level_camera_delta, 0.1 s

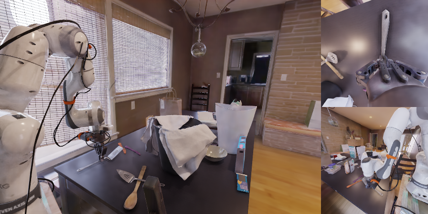R -345 511 849, 11 99 -12, -73 17 66, 12. Camera 537, 0 21 98, 100 -2 0

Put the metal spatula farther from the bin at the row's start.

R500507500501502498488
